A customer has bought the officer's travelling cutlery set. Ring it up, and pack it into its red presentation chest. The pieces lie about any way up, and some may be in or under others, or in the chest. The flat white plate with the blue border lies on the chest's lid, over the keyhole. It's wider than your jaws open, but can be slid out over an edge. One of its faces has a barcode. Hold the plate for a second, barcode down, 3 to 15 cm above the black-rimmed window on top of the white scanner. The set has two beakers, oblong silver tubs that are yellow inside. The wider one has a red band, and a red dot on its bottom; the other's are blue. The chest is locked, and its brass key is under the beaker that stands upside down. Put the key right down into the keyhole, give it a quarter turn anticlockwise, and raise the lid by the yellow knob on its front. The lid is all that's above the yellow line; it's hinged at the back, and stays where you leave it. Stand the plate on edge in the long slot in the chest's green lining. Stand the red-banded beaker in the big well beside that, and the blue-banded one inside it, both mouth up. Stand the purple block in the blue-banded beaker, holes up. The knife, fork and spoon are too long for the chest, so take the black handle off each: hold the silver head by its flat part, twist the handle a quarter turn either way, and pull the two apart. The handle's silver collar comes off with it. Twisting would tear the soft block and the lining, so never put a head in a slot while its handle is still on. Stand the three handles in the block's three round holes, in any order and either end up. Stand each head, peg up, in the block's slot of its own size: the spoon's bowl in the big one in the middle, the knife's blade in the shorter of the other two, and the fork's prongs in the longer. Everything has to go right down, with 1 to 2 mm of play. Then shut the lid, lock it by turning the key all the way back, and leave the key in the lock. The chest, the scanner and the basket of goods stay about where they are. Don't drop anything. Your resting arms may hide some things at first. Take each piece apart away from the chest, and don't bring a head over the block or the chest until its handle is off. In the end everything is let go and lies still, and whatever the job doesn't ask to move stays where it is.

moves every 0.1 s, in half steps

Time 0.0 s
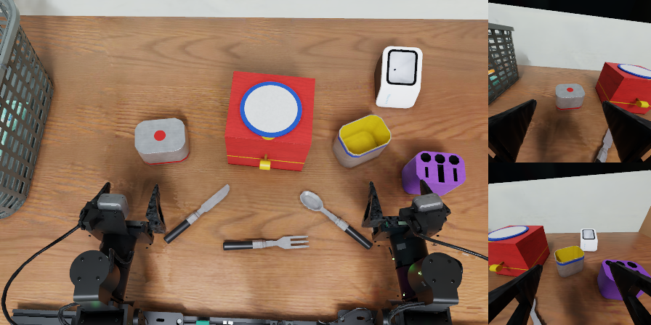C570 R571682310496509599600501504092 L451682310507514599600492494091

L504496501487500487500
L506492502475500475500
L511474510456496454500
L517450518451494437500
L518448534444486427500
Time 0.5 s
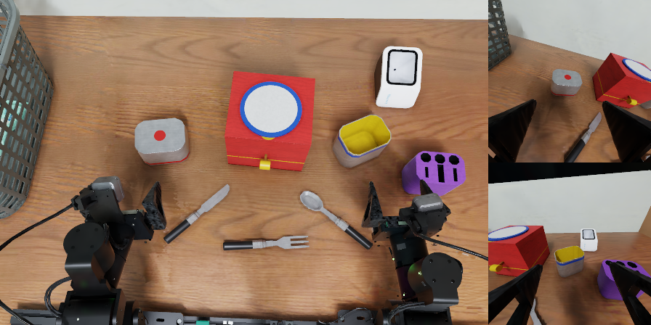C570 R571682310496509599600501504092 L452684311511542590596472502091

L520454542440478421500
L521466556436470420500
L518470565436464420500
L515482575436456421500
L515492581434450425500
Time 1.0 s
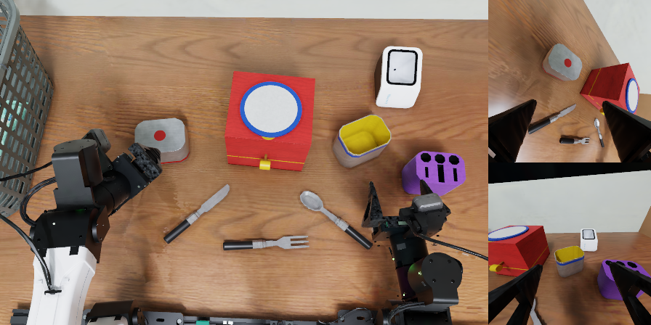C570 R571682310496509599600501504092 L454684321522577560570445545091

L514508585431444428500
L511516588429440434500
L509534587425434439500
L507548587424432443500
L506558578426432450500
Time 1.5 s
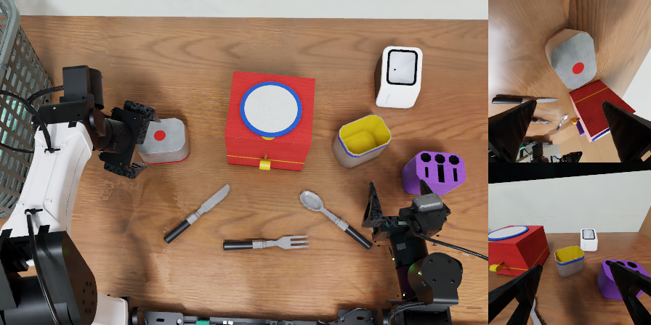C570 R571682310496509599600501504092 L455694337538590522525467591091

L504564571428432457500
L506552557443444468500
L506542546456452475500
L503518528474468483500
L501502522487478489500
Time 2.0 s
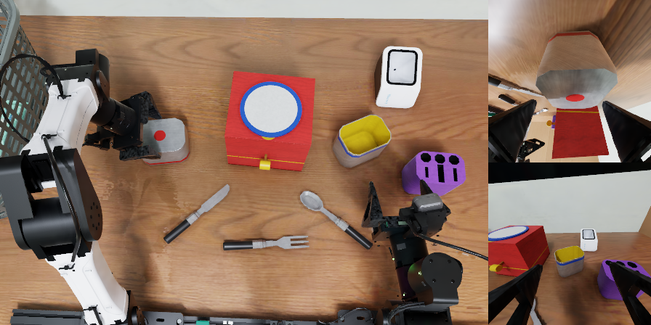C570 R571682310496509599600501504092 L456706344548588504495499600091

L501494515496486494500
L502494513499492496500
L501496511499494496500
L501498511499494496500
L501498511499494496500
L501498511499494496500
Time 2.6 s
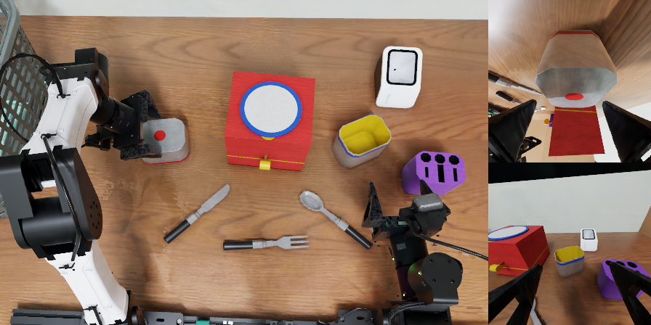C570 R571682310496509599600501504092 L456705345549587504492500600091

L499498510499494496500
L499498510
L499498510
L499498510
L499498510
L499500510
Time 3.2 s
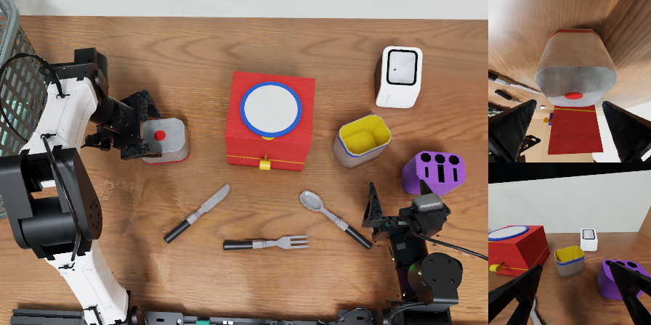C570 R571682310496509599600501504092 L456705345550587504491500600091

L499500510
L498500506
L498500506
L498500506
L498502506
L498502506
L499502504
L499502504
L499502504
L499502504
L499502504
L499502504
hold
L499500504
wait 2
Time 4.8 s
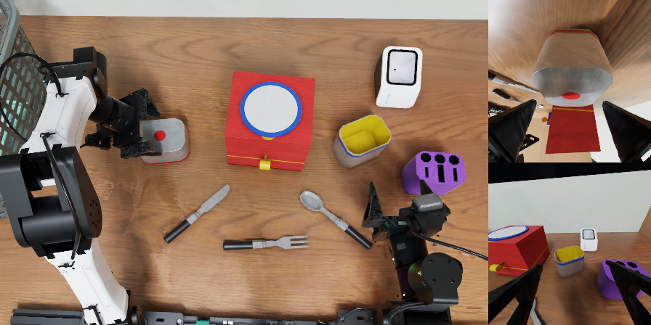C570 R571682310496509599600501504092 L456705346550586505489500599091

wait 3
L506508502497502503500
L514514503494504504500
L514534490491504503500
L512546477487504502500
L512546470487504502500
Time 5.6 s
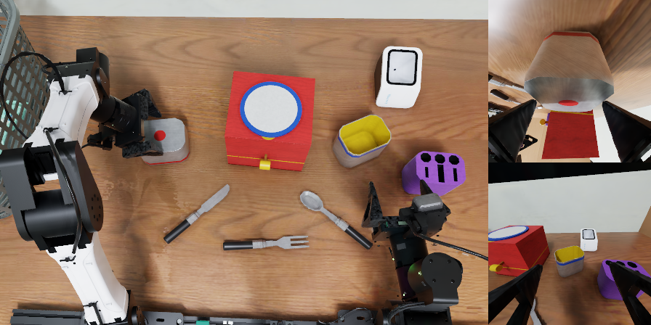C570 R571682310496509599600501504092 L456708346551586503489504599091

L512550470489504503500
L512548477492504504500
L511540479492504504500
L505516491497502503500
L496496505503500503500
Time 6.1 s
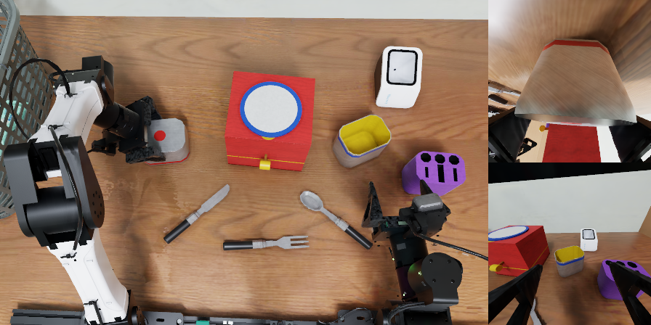C570 R571682310496509599600501504092 L456713345551586502489505599091

L498494506
L501494504
L501496503
L501496503
L501496503
L501496503
L501496503
L501496503
L501496503
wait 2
L500496500
L500496500
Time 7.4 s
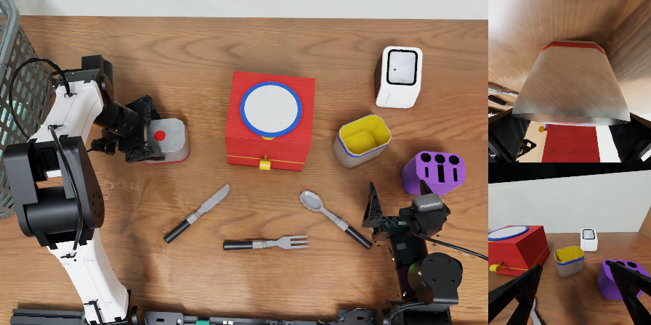C570 R571682310496509599600501504092 L456713346550587502489504599091

L500496500
L501496498
L503494499
L503494499
L503494499
L503494499
L503494499
L503494499
L503496499
L503496499
L503496499
L503496499
L503496499500500500460
L500496500500500500460
L501496498500500500460
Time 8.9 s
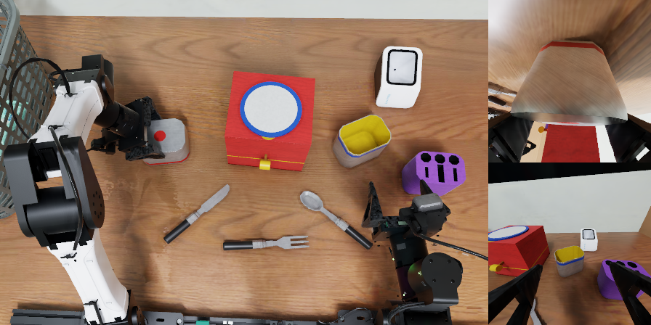C570 R571682310496509599600501504092 L456713346550587502489504599083

L500496500500500500460
L500496500500500500460
R491494503500490494500 L500472500
R479488506499478489500 L500446500
R458474511499456478500 L506426487520516498490
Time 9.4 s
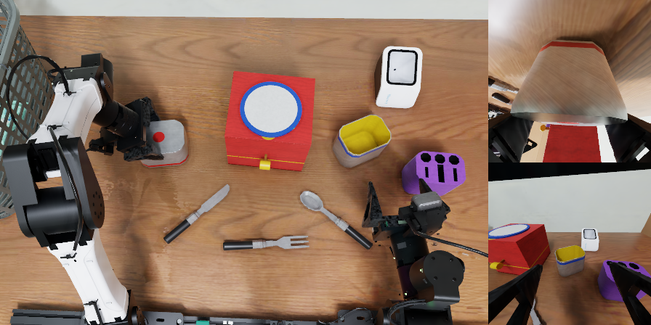C570 R571683311492511599600499508092 L456710345549587500489506599083

R437458513499438470500 L513414479539530496490
R411434513504414461500 L524416447561554493490
R394416513510398457500 L532432422575574491490
R386410512512386451500 L542442413581586491490
R383408509517380451500 L547440417585592491490
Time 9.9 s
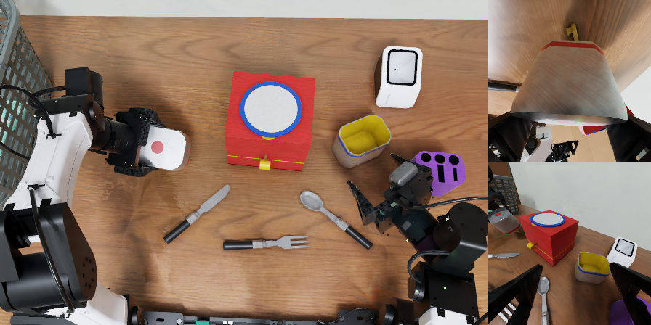C570 R557677315448528581581485557092 L460695333551584518523466591083

R395408505524388453500 L557442431590592494490
R406408504533396458500 L563444439596590496490
R418414506537406464500 L569450445599588500490
R430418513540414469500 L577454446599586501490
R440426516539422473500 L586454451598584503490
